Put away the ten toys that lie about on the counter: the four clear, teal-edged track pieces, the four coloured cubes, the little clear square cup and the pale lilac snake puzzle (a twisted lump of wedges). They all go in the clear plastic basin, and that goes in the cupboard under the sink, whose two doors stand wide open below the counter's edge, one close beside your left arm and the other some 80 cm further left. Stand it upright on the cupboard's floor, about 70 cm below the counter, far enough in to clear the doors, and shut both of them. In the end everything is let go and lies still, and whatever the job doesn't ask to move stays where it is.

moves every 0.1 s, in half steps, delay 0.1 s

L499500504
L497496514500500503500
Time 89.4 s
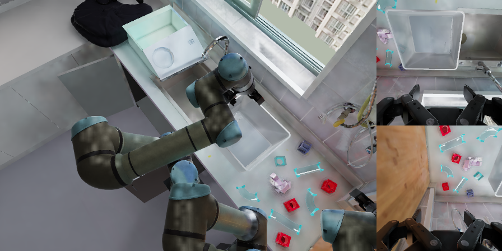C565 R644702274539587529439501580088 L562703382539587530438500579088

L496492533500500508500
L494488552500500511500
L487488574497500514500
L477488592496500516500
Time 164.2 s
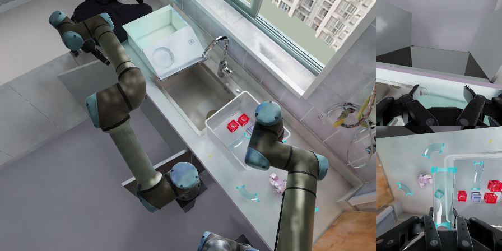C565 R583727334538592506443518580038 L389762469537593506436520575088

R469470478500494497490
R493492496
hold
hold
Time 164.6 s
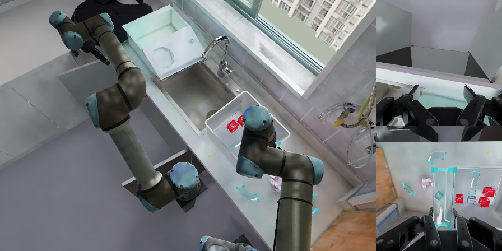C565 R579723332539592507442519579038 L389762469537593506436520575088

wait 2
R502512507
R505542530
R511590561500500506490
R514636583499500510490
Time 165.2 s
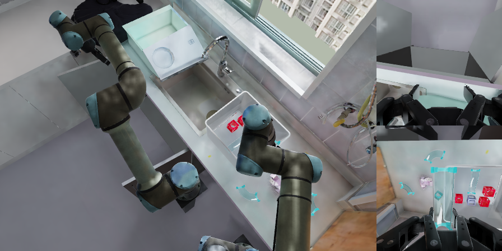C565 R580729337539592507442518579038 L389762469537593506436520575088

R517672592496500513490
R514698586496500513490
R512714573497500514490
R508714552497500514490
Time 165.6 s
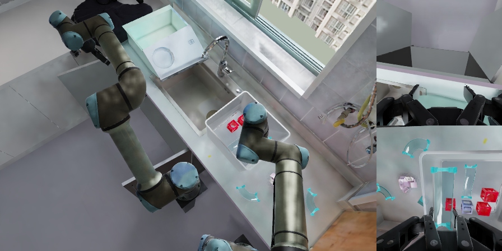C565 R583758351532595506440515579038 L389762469537593506436520575088

R503700534499500513490
R499672518497500511490
R497632506499500510490
R497584500
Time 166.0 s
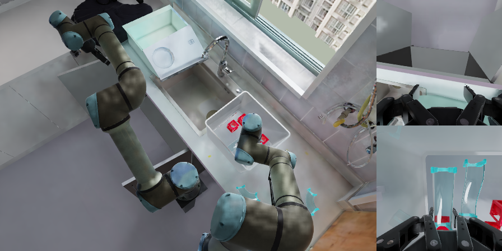C565 R583792357524597505440511579038 L389762469537593506436520575088

R499538496
R499510499
hold
hold
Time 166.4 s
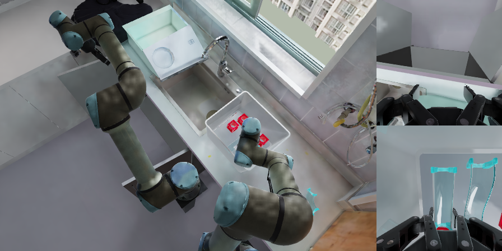C565 R583800357522597505439510579038 L389762469537593506436520575088

hold
R500500500500500500514
R500500500500500500512
R500498500500500500512
R500498500500500500509
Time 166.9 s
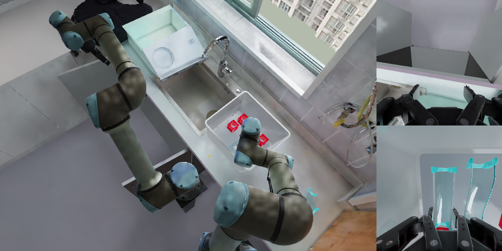C565 R583800357522597505439510579051 L389762469537593506436520575088

R500490500
R500480500
R500482500
R500492500
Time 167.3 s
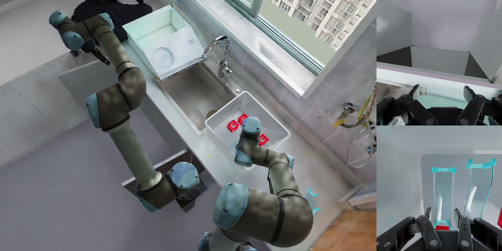C565 R583798357522597505439510579050 L389762469537593506436520575088

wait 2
R497488497
R489456489501508501500
R476412473504516501500
R461370457507524504500
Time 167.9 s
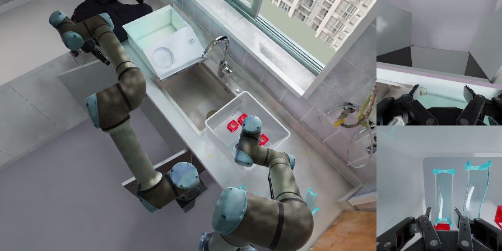C565 R582793356522597504441510580050 L389762469537593506436520575088

R448344433509528506500
R439328410510534507500
R432328389509536506500
R432340375509534506500
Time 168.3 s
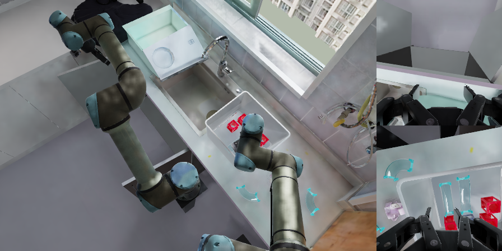C565 R571762340520598505460503592050 L389762469537593506436520575088

R435362369509532506500
R443388375509528506500
R455418397504522504500
R471452432503514503500
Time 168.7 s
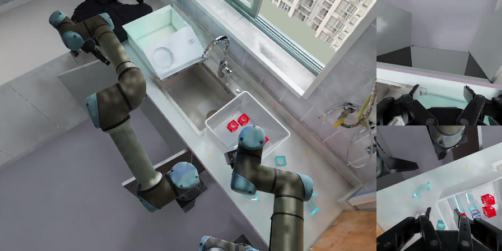C565 R561741320518598506476498597050 L389762469537593506436520575088

R487480470501506501500
R496496493
hold
hold
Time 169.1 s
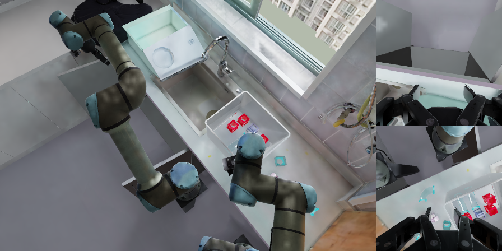C565 R558737314517598507480497598050 L389762469537593506436520575088

hold
R511524497500510503500
R534580488500534508500
R560652472500566517500
R569700450500588523500
R560708433500596523500
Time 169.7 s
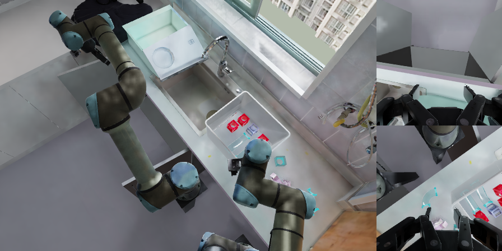C565 R565755311511599503506497600050 L389762469537593506436520575088

R539680429500586520500
R519620446500560514500
R505554474500528508500
R503512494500506503500
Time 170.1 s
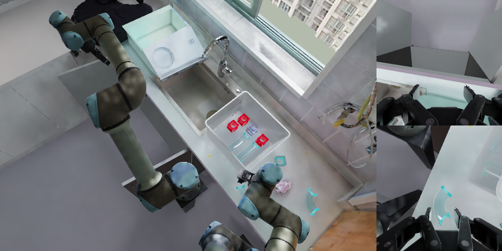C565 R572784300500600500552500586050 L389762469537593506436520575088

hold
hold
hold
hold
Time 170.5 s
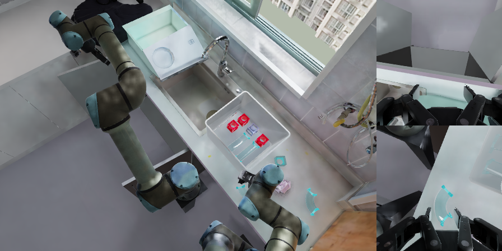C565 R572785299499600500552500585050 L389762469537593506436520575088

R501512499501500499515
R503524497500500500515
R501534496500500500514
R503534494
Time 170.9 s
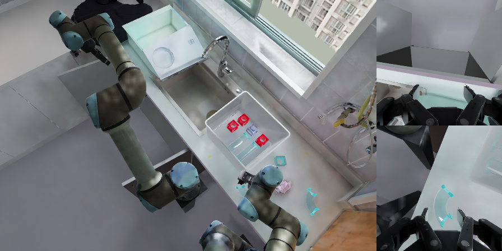C565 R572787299500600500552500585064 L389762469537593506436520575088

R500534494
R501522496
R500522497
R500526500
